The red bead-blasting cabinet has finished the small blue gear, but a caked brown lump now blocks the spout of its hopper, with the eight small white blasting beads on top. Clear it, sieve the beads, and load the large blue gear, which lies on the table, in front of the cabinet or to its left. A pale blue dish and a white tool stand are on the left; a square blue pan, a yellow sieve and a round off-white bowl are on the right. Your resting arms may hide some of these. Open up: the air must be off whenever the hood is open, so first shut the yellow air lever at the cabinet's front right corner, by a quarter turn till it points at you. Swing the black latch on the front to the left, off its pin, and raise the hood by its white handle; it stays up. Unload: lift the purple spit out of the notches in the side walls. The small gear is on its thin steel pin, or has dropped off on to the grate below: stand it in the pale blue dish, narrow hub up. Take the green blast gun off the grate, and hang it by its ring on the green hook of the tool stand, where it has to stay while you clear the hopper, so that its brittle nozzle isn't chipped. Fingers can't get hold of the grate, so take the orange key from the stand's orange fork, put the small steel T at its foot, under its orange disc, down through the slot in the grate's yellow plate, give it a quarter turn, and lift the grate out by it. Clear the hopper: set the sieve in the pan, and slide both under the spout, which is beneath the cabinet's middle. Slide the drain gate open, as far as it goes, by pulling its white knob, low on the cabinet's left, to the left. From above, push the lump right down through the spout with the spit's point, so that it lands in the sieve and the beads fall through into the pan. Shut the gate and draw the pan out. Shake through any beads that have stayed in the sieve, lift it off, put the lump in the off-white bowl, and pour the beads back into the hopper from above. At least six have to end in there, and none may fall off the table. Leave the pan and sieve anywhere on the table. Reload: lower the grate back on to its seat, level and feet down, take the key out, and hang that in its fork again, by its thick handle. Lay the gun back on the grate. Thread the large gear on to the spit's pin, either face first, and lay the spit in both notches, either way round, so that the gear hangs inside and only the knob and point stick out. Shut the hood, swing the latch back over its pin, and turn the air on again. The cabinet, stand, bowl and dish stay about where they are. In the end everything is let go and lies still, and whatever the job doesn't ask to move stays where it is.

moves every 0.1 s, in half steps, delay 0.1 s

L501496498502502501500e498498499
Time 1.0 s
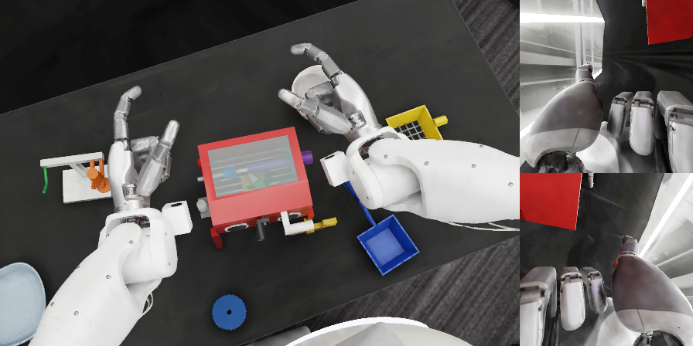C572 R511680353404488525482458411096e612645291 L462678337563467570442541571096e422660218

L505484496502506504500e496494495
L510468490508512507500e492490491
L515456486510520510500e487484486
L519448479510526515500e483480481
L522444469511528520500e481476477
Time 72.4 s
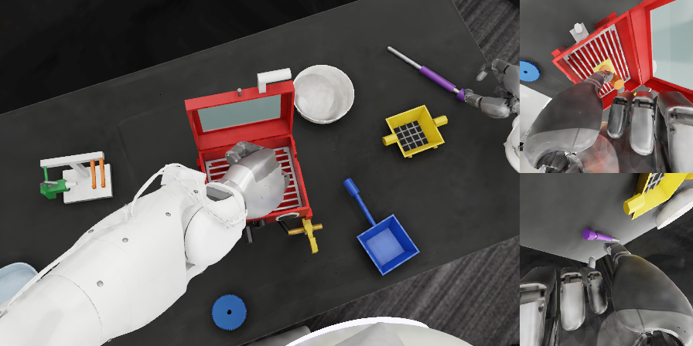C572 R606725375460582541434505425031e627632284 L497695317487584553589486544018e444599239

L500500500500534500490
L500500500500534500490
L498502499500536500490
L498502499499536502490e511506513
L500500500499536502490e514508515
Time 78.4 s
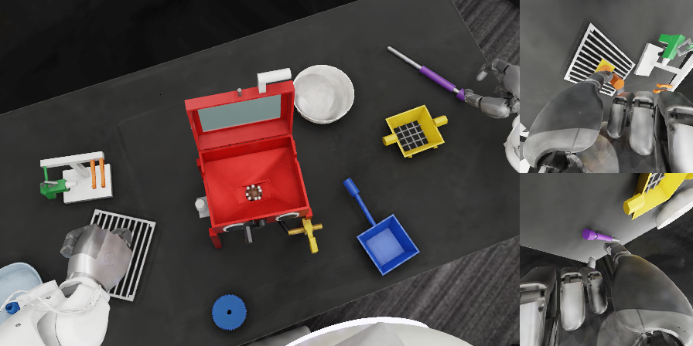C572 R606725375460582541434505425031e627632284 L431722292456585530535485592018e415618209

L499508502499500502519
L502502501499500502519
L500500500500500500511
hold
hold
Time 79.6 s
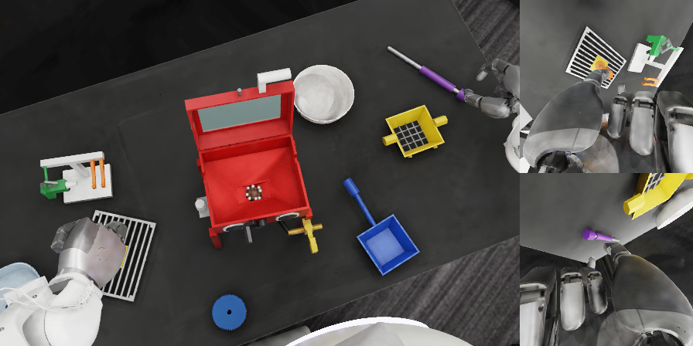C572 R606725375460582541434505425031e628631283 L431712292456585530536486592032e415612205

hold
hold
R500474500497484494500
R498446499491470488500
R502464501495484493500
R503492502
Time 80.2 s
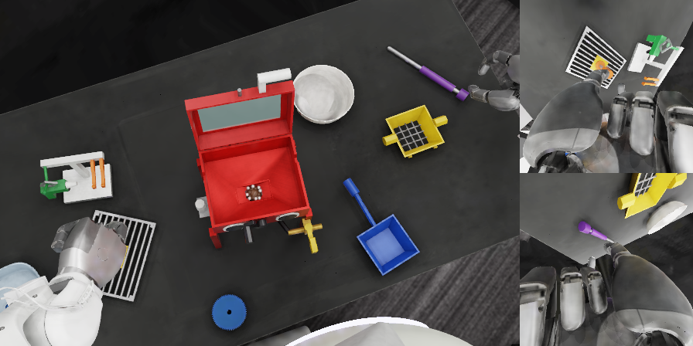C572 R606718375460586533444506417031e629627283 L431712292456585530535486592032e416612205

hold
hold
R469506494497488498500e492498507
R393518473488456489500e466490527
R324528440479422476500e439476546
R313530411473406466500e420466551
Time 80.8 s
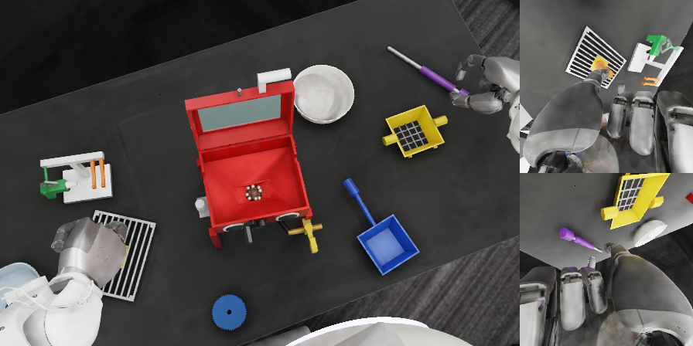C572 R584722368461592511474501403031e623624286 L431712292456585530535486592032e416612205

R355526398473408459500e415460543
R410518411480424459500e424462532
R461508448489454471500e452474516
R488502481496484491500e483490506
hold
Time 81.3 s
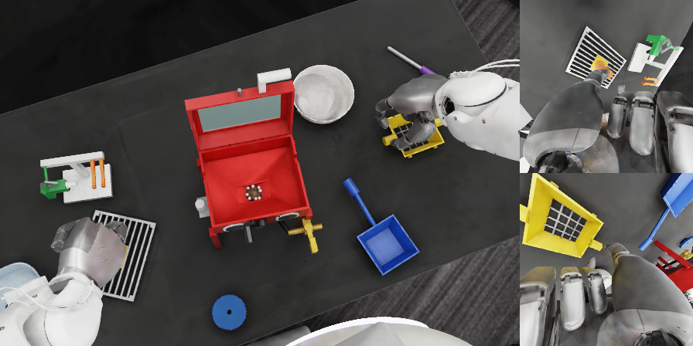C572 R563726350491598482528485405031e607618295 L431712292456585530535486592032e416612205

hold
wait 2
R501508498
R499516497
R498520496501498498500
R499520497
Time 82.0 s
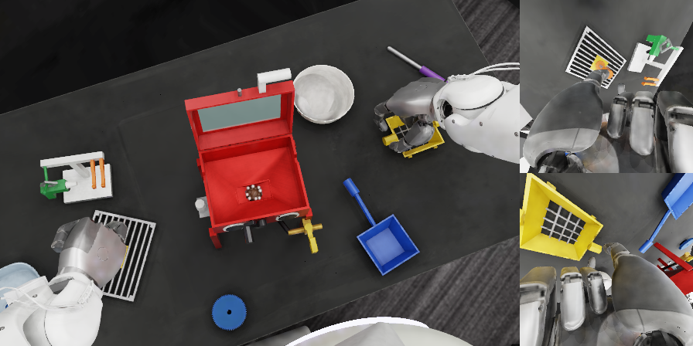C572 R563729349491598482528485405031e606619295 L431712292456585530535486592032e416612205

R501520498
R499520497
R498512499500498500474
R500502500500498500474
R500500500500500500493
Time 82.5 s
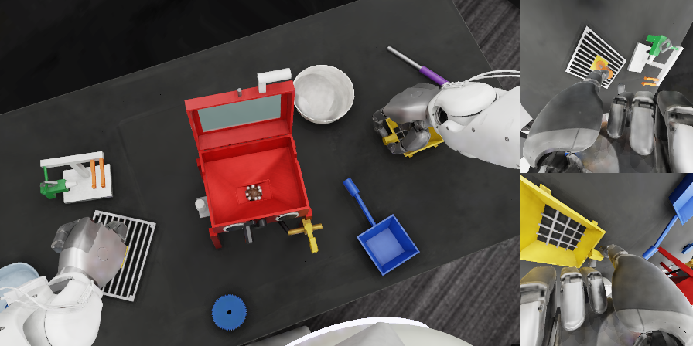C572 R563733349492598482529485406015e605621296 L431712292456585530535486592032e416612205

R500500500500500500494
R500500500500500500494
R500452500
R499404497
R502410464502484501490
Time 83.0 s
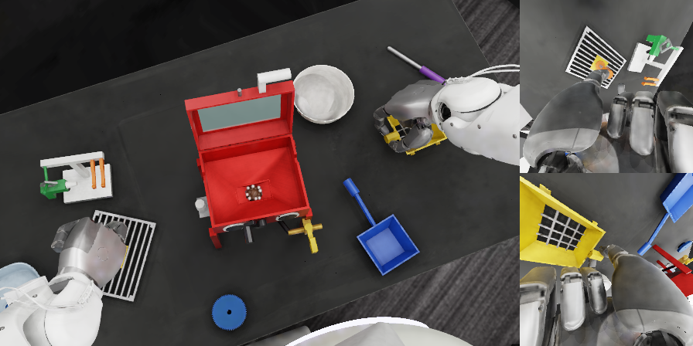C572 R562723348492598482529485406015e609615293 L431712292456585530535486592032e416612205

R505432422502468501490
R507438412500464500490
R504438412500464500490
R502464453500480500490
R500490493
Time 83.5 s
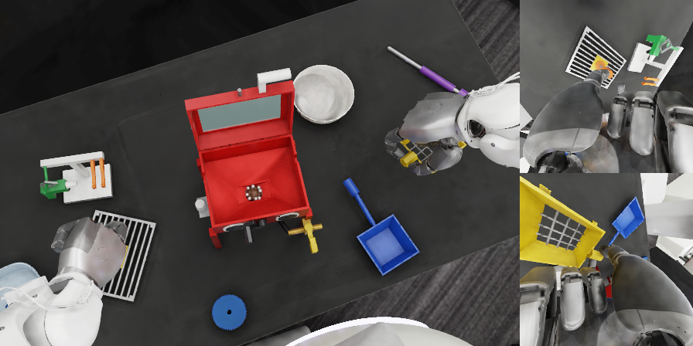C572 R564708328497598481555485418015e619601284 L431712292456585530535486592032e416612205

hold
hold
R499502497503496499490e499500502
R496508491505486499490e491498504
R492516482507472495490e480496511
R487522470509458492490e469494514
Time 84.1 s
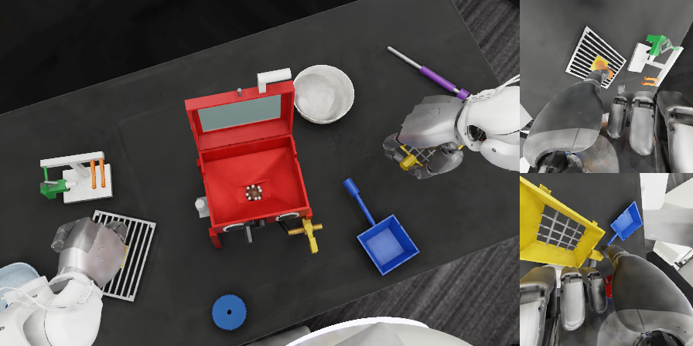C572 R563709326502599484564487424015e617600285 L431712292456585530535486592032e416612205

R485526459511446493490e461492519
R484530444510438494490e454492520
R487532430506432494490e450492519
R495532421501426494490e445496519
R502530416497424494490e445498519
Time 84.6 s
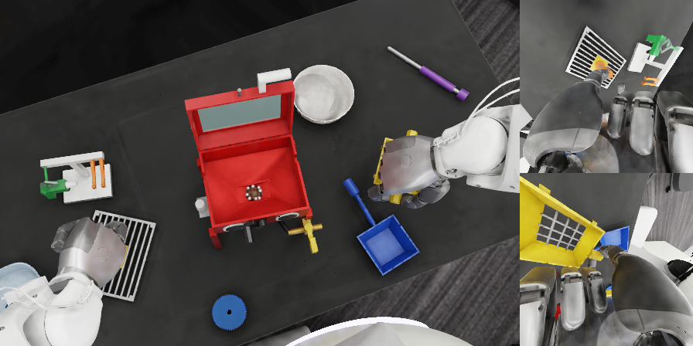C572 R559718310513599497596486475015e605598289 L431712292456585530535486592032e416612205

R511526412493426496490e445500515
R519520414489432496490e449500512
R524514422486438496490e455502511
R527510437488448497490e461504508
R524506454490462497490e471502506
